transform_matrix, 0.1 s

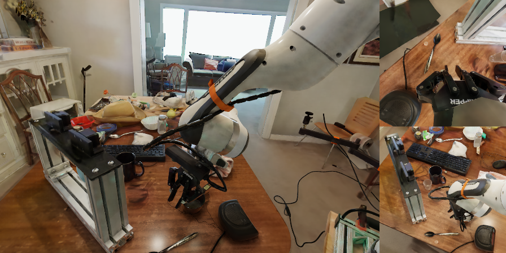R 525 156 86, 13 44 -89, 99 -2 14, 28. Camera 240 495 572, 54 -72 -44, -77 -63 8
matrix: -0.040 0.990 0.133 0.525 0.896 -0.023 0.443 0.156 0.441 0.137 -0.887 0.086; gripper: 0.028

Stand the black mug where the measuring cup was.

matrix: -0.241 0.968 0.073 0.570 0.892 0.191 0.410 0.153 0.383 0.164 -0.909 0.092
